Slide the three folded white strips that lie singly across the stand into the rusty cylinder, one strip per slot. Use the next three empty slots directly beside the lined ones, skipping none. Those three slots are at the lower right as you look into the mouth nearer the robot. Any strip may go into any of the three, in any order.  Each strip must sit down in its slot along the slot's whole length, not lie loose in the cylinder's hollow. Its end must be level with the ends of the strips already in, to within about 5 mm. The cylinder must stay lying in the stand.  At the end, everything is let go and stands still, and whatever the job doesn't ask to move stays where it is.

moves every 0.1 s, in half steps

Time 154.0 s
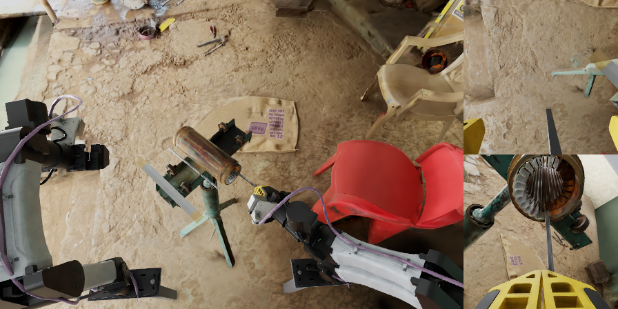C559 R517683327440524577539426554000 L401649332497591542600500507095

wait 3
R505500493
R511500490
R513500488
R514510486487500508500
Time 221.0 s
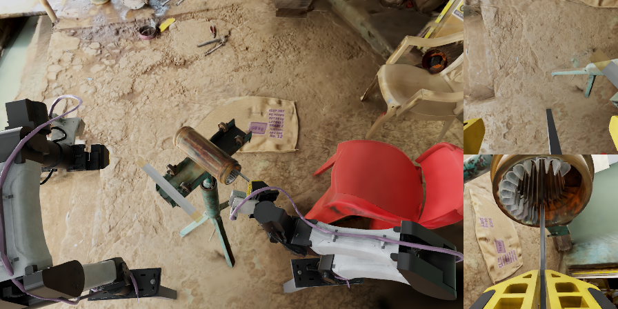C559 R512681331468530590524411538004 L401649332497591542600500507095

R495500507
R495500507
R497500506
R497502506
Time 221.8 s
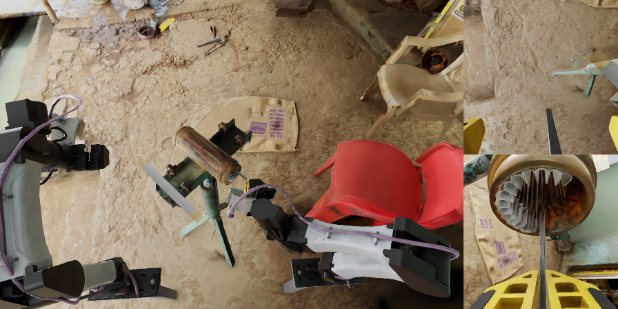C559 R510681333468530590524411538004 L401649332497591542600500507095

R495502507
R497502506
R499502506
R501502504
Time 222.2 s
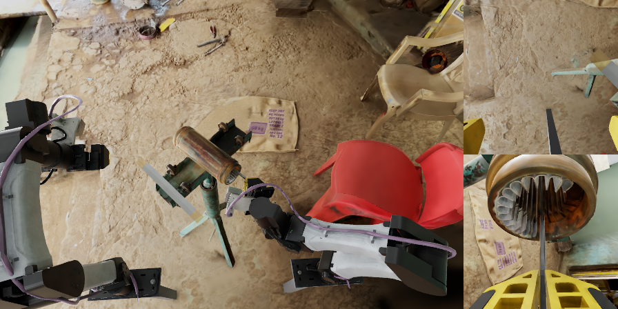C559 R509681334468530590524411538004 L401649332497591542600500507095

hold
hold
hold
hold
hold
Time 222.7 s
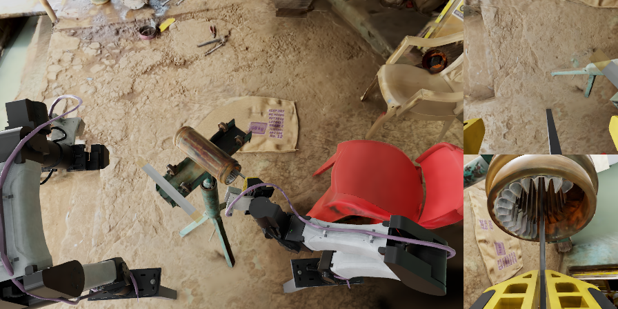C559 R509681334468529590524411538004 L401649332497591542600500507095

R505504503
R507504505
R506504503
R504504501
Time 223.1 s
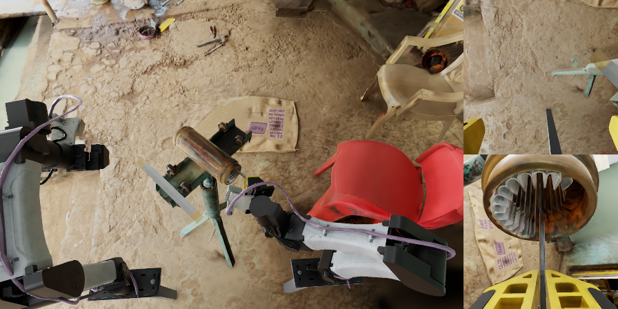C559 R510681335468530590524411538004 L401649332497591542600500507095

R502504500500500498524
R504504499500500498524
R504504499500500498513
R504504499
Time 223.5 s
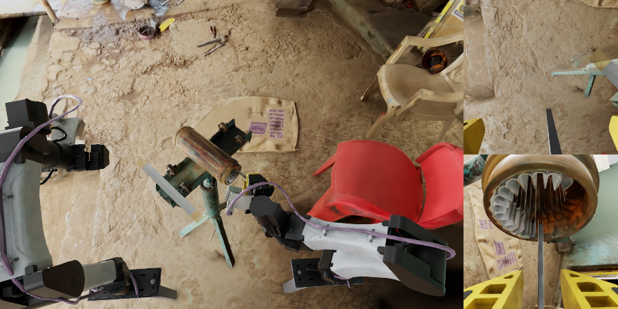C559 R510681335468530590524411538027 L401649332497591542600500507095

R504504497
R504504497
R505504495
R507504493
R518502485493500509500
R529500476488498518500
R536498469481496527500
R538506467477496527500
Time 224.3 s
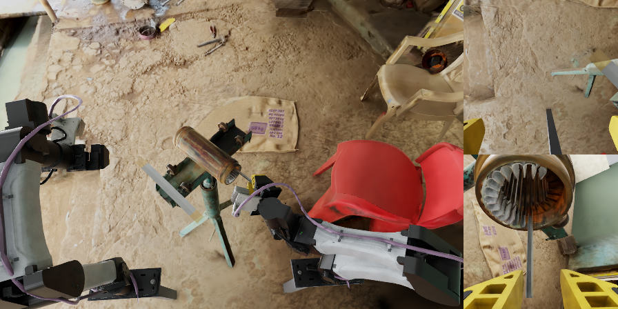C559 R514678332463528589532414540027 L401649332497591542600500507095

R527518474480496519500
R521526475480496515500
R521526479480498513500
R523520479482498513500
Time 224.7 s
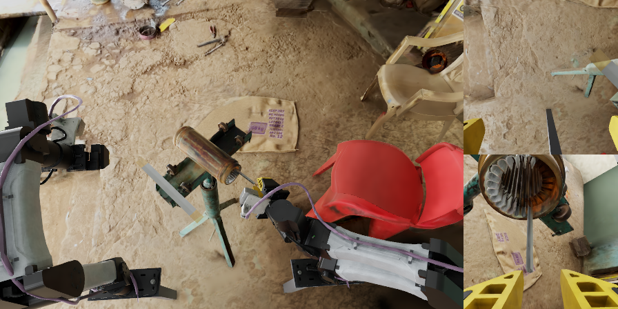C559 R517678329459530586540421547028 L401649332497591542600500507095

R518516481484498512500
R512522484478496519500
R508526487473494526500
R508524487468492535500
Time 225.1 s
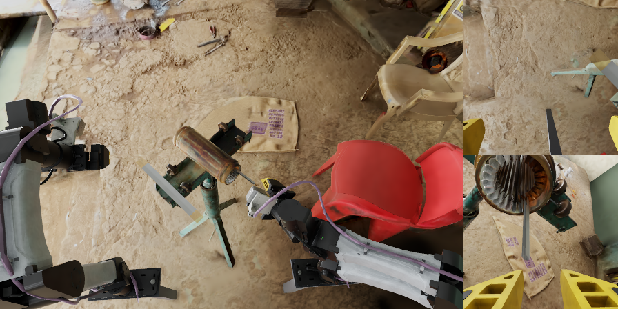C559 R520677328455531584548429552028 L401649332497591542600500507095

R504520485467490539500
R500518482465488541472
R495520480466488543472
R495520478464486543490
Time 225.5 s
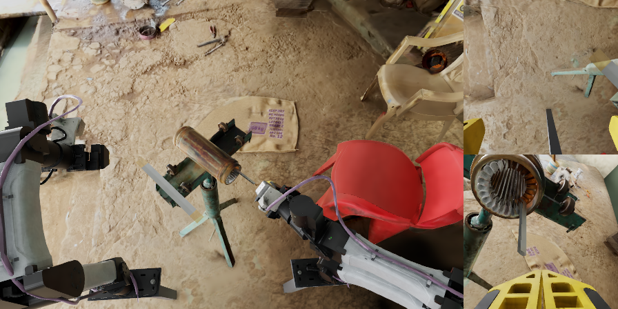C559 R522677328448531580558445560000 L401649332497591542600500507095

R493520479464486543500
R493516479464486545500
R491514477464484545500
R489512479472486534500
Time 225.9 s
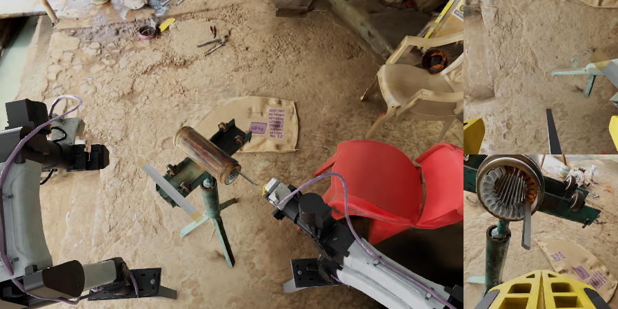C559 R523679327439530573566467568000 L401649332497591542600500507095

R487506482483490523500
R486502484490492514500
R490502489493494509500
R491502491495496507500
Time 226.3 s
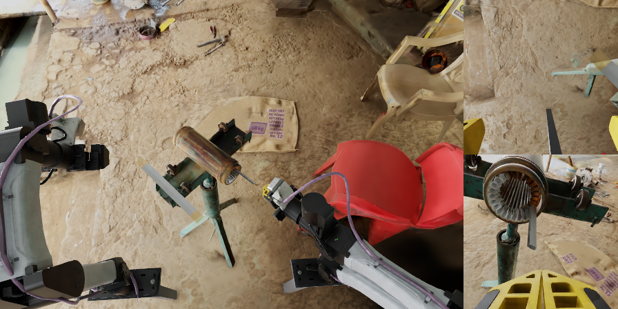C559 R522679326434528570566477571000 L401649332497591542600500507095

R493502493497496505500
R495502495
R497500496
R497500496
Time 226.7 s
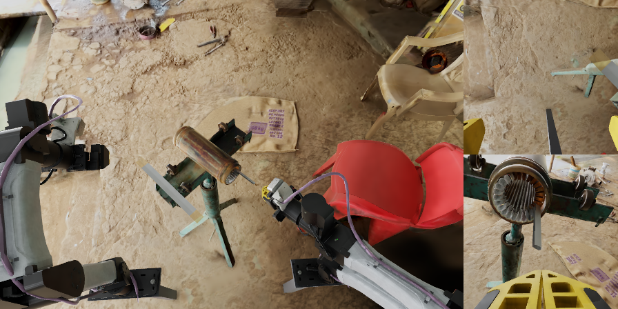C559 R522679325433528569566479572000 L401649332497591542600500507095

hold
hold
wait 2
R499502504
R495502509
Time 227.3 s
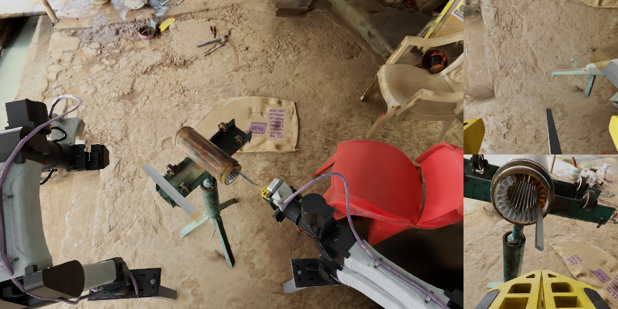C559 R522679325433528568565479573000 L401649332497591542600500507095

R493502511
R491502511
R491496511
R490494514
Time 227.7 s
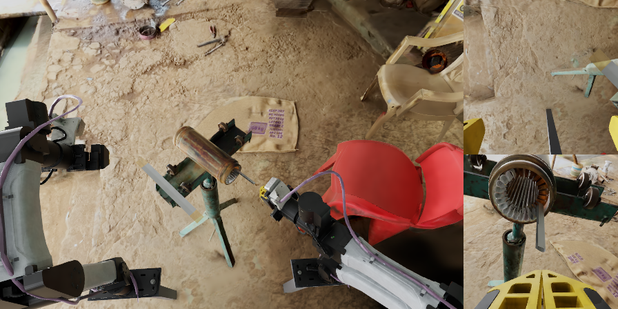C559 R520681326433530568565479573000 L401649332497591542600500507095

R490492514
R490490514
R490486514
R490484514
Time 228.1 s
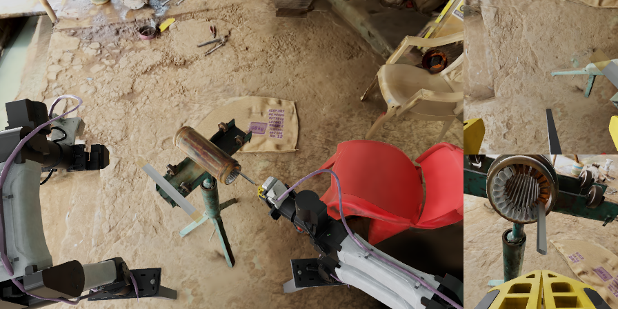C559 R519682327433531567564479574000 L401649332497591542600500507095

R488482516
R488480516505502503500
R486478518505502503500
R486474518505502505500
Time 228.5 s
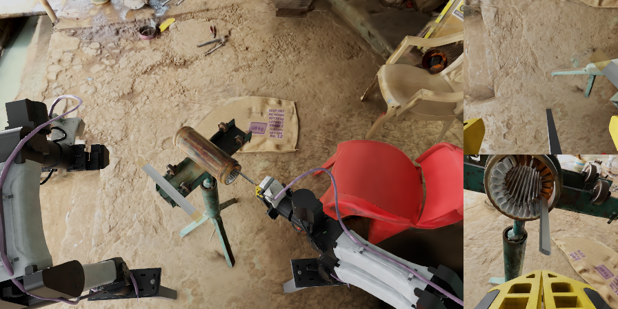C559 R518684328433532567564480574000 L401649332497591542600500507095

R488472516507502505500
R490466514507502507500
R491466511507502505500
R493470511507502505500
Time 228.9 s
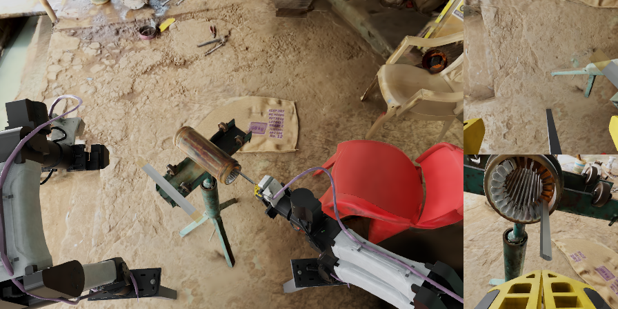C559 R517684329433532567564480574000 L401649332497591542600500507095

R495472511505502503500
R495474511505502503500
R497478508
R501490506
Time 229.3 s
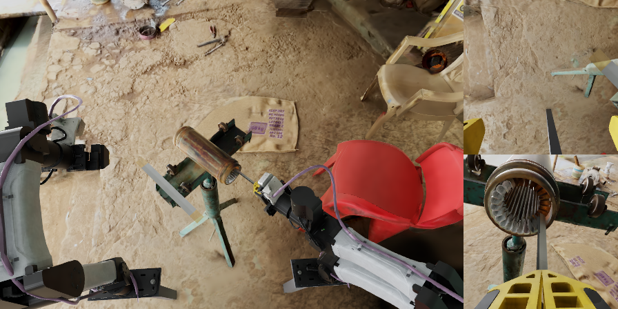C559 R516680330432529567564479574000 L401649332497591542600500507095

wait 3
R500502502
R499502504
R497502505
R495498505
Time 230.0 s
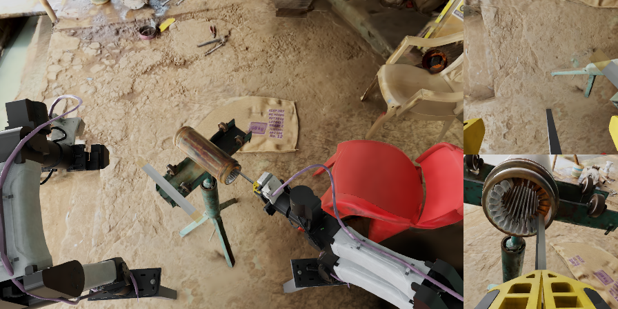C559 R516681330432530568565479574000 L401649332497591542600500507095

R495498505
R495498505
R495498505
R495498505
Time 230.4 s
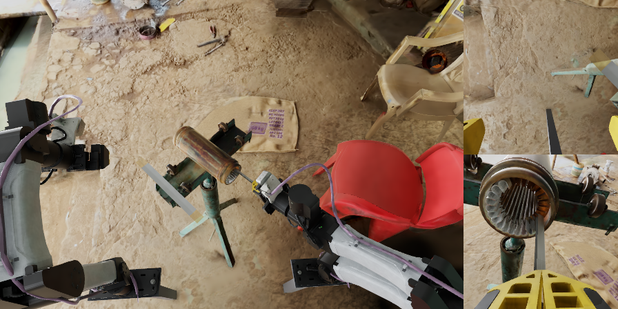C559 R515681331433530568565479574000 L401649332497591542600500507095

R495498505
R493494505
R493492505
R493492505
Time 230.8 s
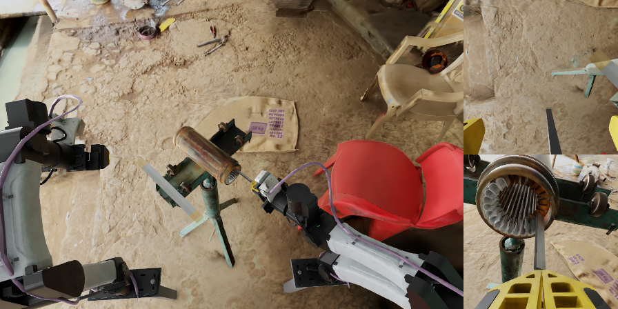C559 R515682332433531568565479573000 L401649332497591542600500507095

R493492505
R493492505
R493492505
R492492503
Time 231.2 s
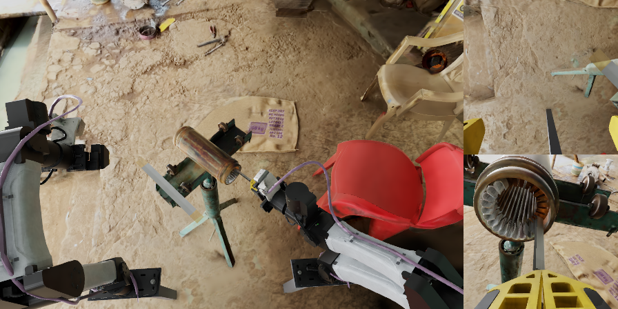C559 R514682333433531568565479573000 L401649332497591542600500507095

R492494503
R492494503
R490494503
R490492503
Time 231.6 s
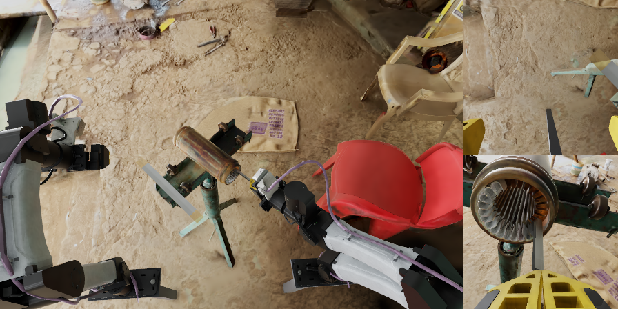C559 R513682334433531568565479573000 L401649332497591542600500507095

R492492501
R494494499
R496494499
R496496499
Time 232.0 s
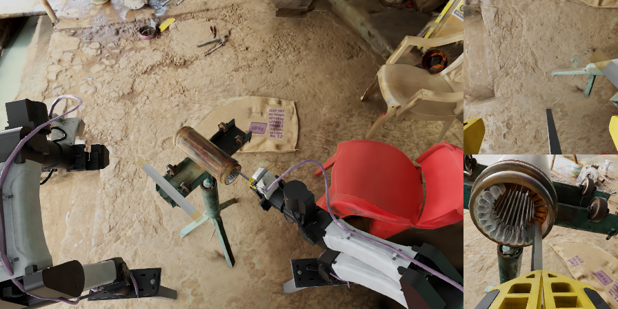C559 R513681334433530568565479573000 L401649332497591542600500507095

R496496499
R496498499
R496498499
hold
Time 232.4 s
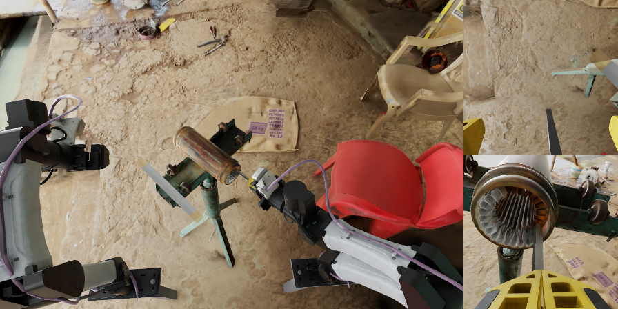C559 R512681334433529568565479573000 L401649332497591542600500507095

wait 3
R498500500
R496500501
R494500503
R494500503
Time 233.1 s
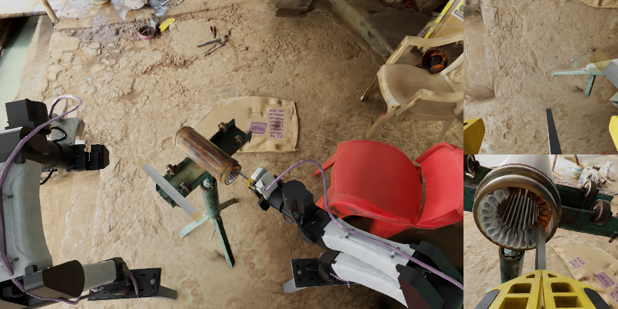C559 R512681334432530568565479574000 L401649332497591542600500507095

R495498505
R495496505
R495496507
R495496507
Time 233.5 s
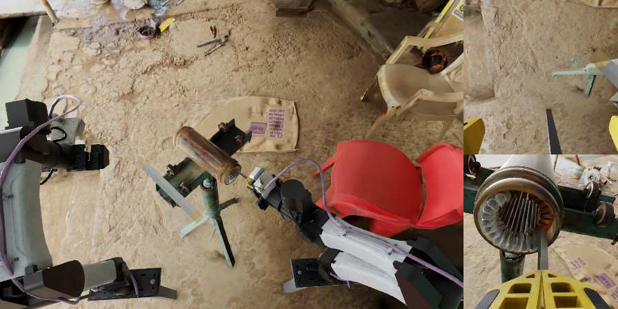C559 R510681334432530567564480574000 L401649332497591542600500507095

R497498506
R497498506
R497498506
R497498508
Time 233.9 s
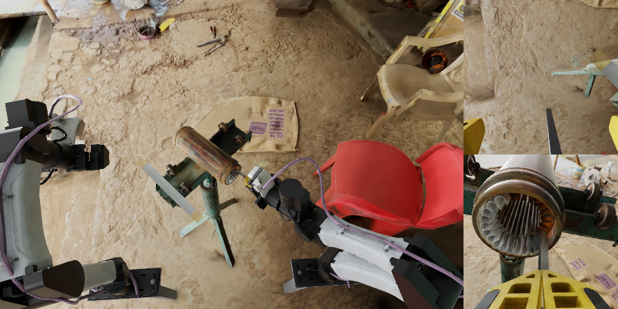C559 R510681335432530567564480574000 L401649332497591542600500507095

R497498508
R497498508
R497500506
R497500506
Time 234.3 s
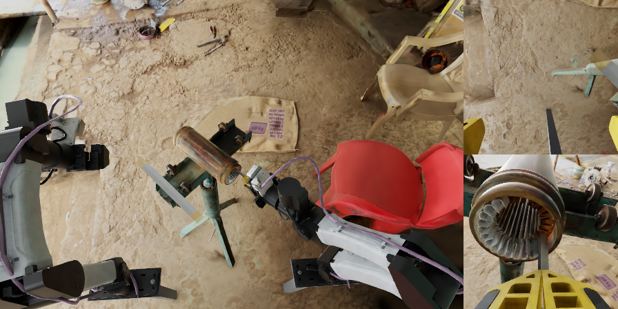C559 R509681336432530567564480574000 L401649332497591542600500507095

R497500506
R497498508
R499498506
R501498506
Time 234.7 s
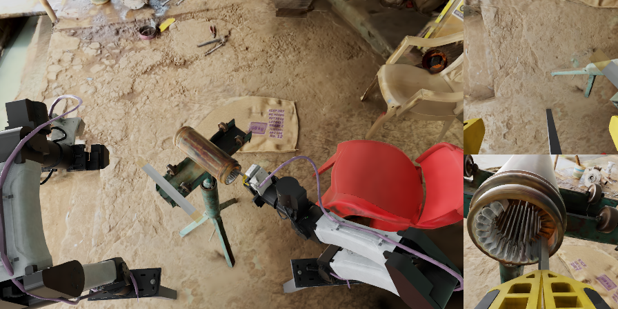C559 R508681336432530567564480574000 L401649332497591542600500507095

R501498504
hold
hold
hold
hold
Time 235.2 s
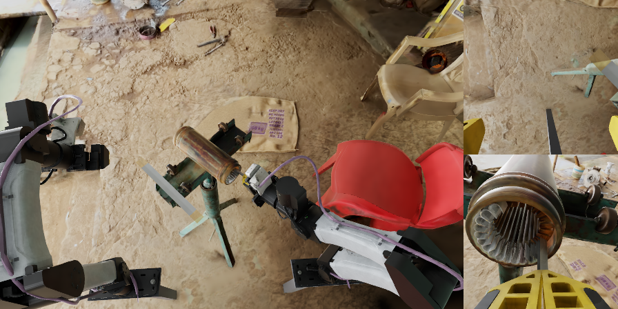C559 R508681337432529567564479574000 L401649332497591542600500507095

hold
hold
hold
R500500502
R498500502
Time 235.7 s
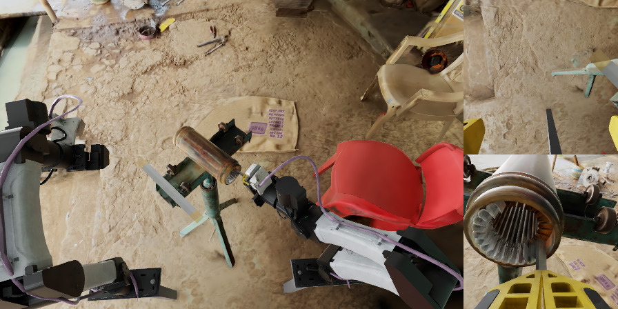C559 R508681337433529568565479573000 L401649332497591542600500507095

R497502505
R497502505
R495500505
R495498505
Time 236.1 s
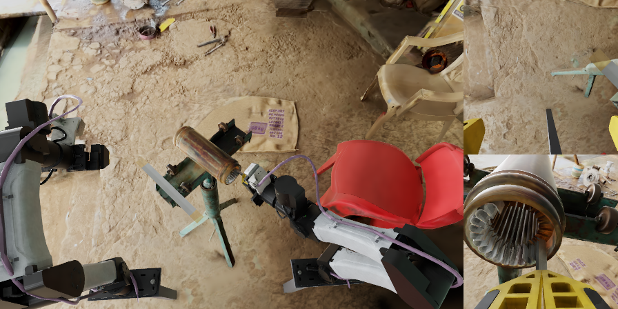C559 R507681338433530568565479573000 L401649332497591542600500507095

R495498507
R495498505
R497500505
R497500505
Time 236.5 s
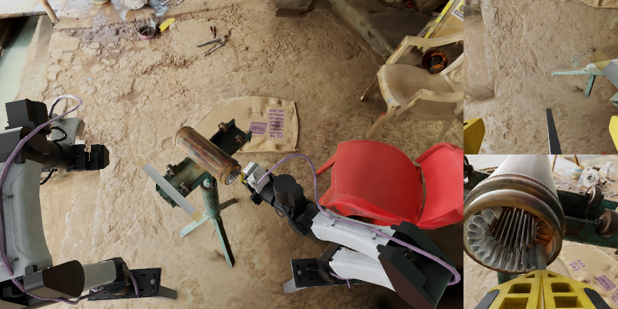C559 R507681339433529568565479573000 L401649332497591542600500507095

R495500505
R495500505
R495500505
R497500505
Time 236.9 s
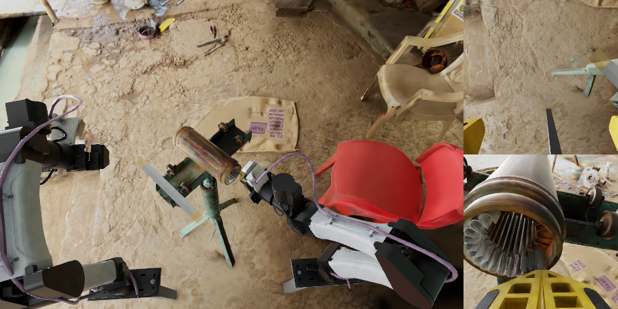C559 R506681339433529568565479573000 L401649332497591542600500507095

R497500505
R495500505
R495500505
R495502505
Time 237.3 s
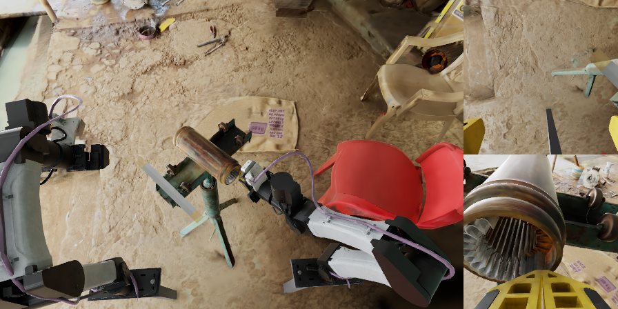C559 R505681340433529568565479573000 L401649332497591542600500507095

R496502503
R496502503
R496500503
hold
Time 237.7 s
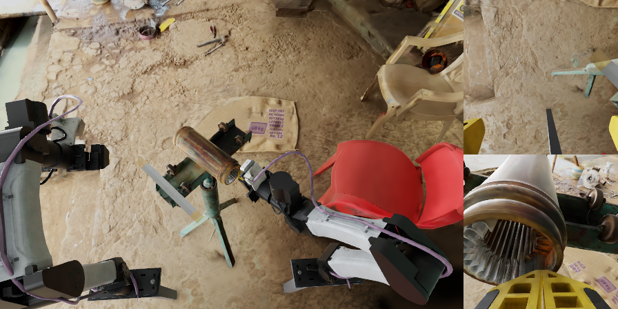C559 R504681341433529568565479573000 L401649332497591542600500507095

hold
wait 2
R516500484
R532498469
R540494454499502496540
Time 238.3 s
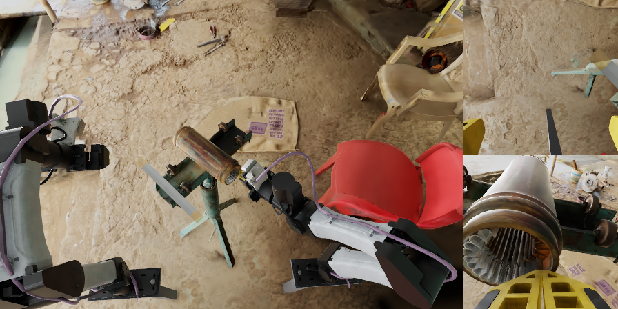C559 R506678339432526569565479573007 L401649332497591542600500507095

R541504448497502490540
R534520451492504485540
R530538466487504482540
R530548472487504480540
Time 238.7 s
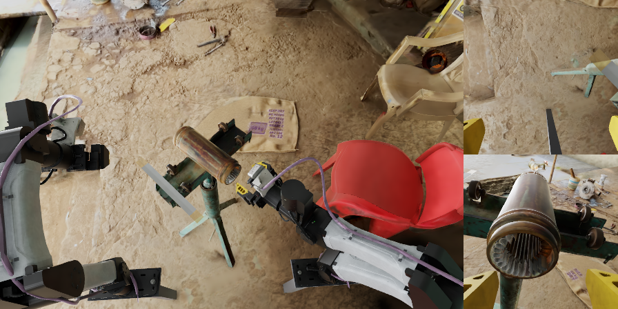C559 R509672333432524569566477572074 L401649332497591542600500507095

R529548476487506480528
R524538472490504483512
R523534475492504485505
R523532479492504485500
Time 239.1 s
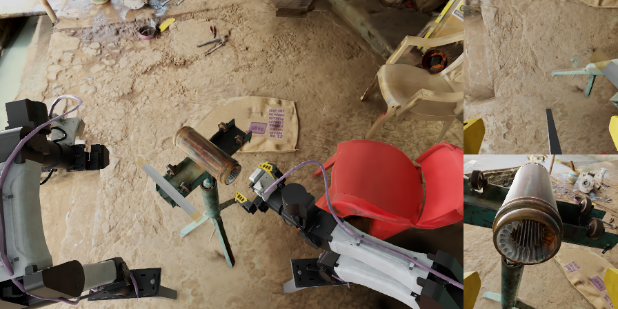C559 R510673330434527570565476572094 L401649332497591542600500507095

R524530481492504485500
R522528481492504485500
R518526485492504489500
R515522490495502491500
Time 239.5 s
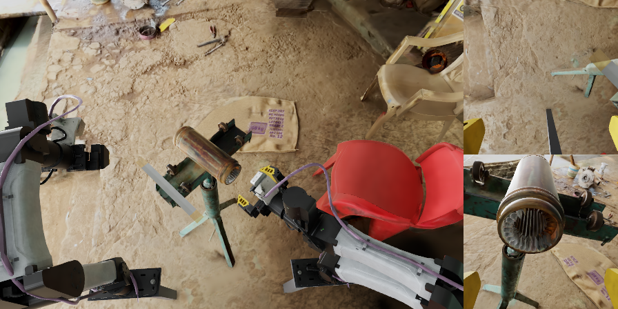C559 R512674328435531570565475572094 L401649332497591542600500507095

R511520494495502493500
R510518497495502495500
R510516497497502494500
R508516497497502494500
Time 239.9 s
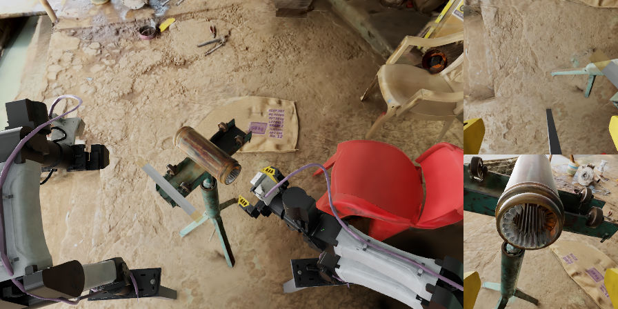C559 R513675328436532570565474571094 L401649332497591542600500507095

R508514497
R506512497
R504510497
R502508498
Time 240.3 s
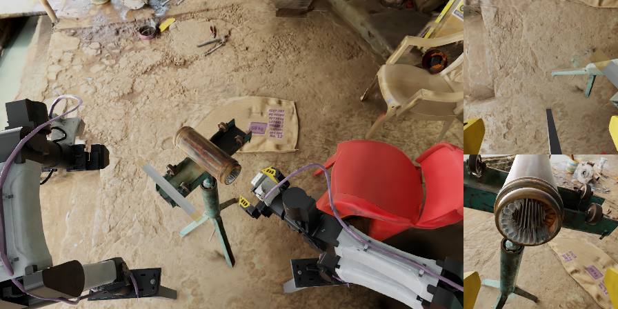C559 R513675327437533570565474571094 L401649332497591542600500507095

R502508498
R502508498
R500504498
R500502500
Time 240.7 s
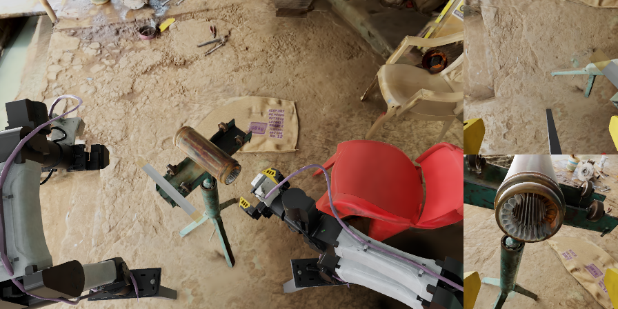C559 R513677327437534570565474571094 L401649332497591542600500507095

hold
hold
hold
hold
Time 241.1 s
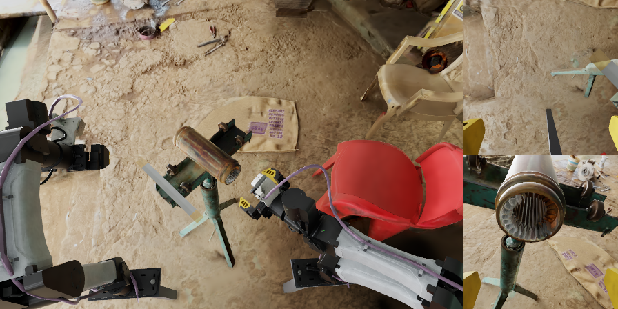C559 R513677327437534570565474571094 L401649332497591542600500507095

hold
hold
hold
hold
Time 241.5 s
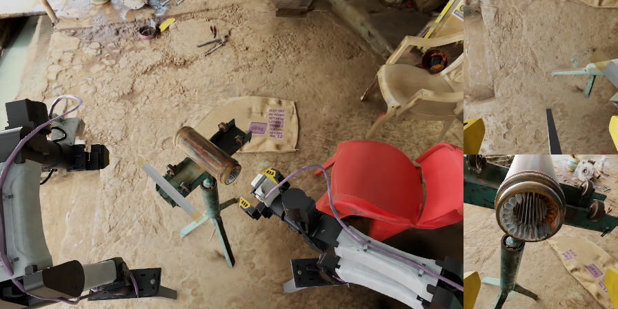C559 R513677327437534570565474571094 L401649332497591542600500507095

hold
hold
hold
hold
